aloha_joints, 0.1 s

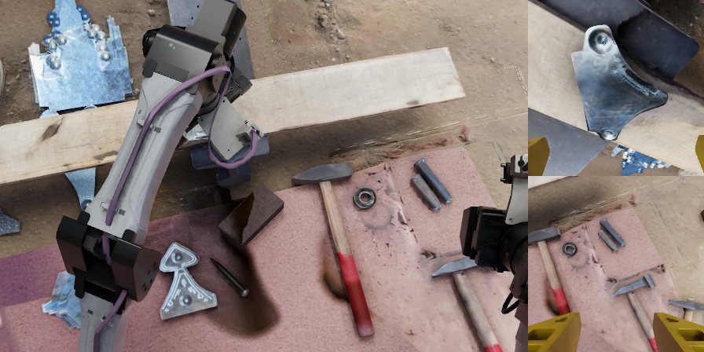R joints -13 76 94 -79 -6 -12, 279 -277 301, 50 -1 -86, 0 -100 1, 47. L joints -16 129 138 -90 -7 116, 442 127 182, 17 8 -98, -74 66 -7, 94. Camera 63 -9 1063, 31 3 -95, 11 -99 0
[-0.279, 2.254, 2.404, -1.579, -0.120, 2.027, 1.00, -0.235, 1.321, 1.649, -1.386, -0.103, -0.201, 0.50]

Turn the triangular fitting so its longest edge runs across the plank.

[-0.279, 2.307, 2.396, -1.587, -0.112, 2.027, 1.00, -0.236, 1.320, 1.649, -1.404, -0.104, -0.202, 0.51]
